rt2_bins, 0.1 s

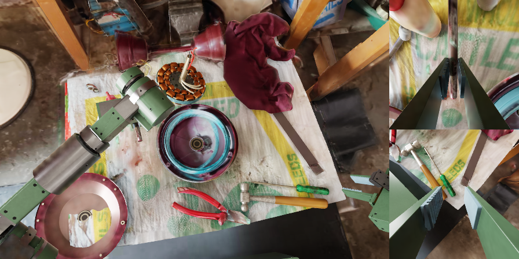R 337 -323 129, 30 31 -90, 71 -70 0, 33. L 572 174 44, 12 12 -99, 18 -98 -10, 12. Camera 287 72 743, 34 -7 -94, -11 -99 4

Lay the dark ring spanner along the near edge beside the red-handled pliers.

0 128 128 128 128 128 128 155 128 128 128 128 128 128 255
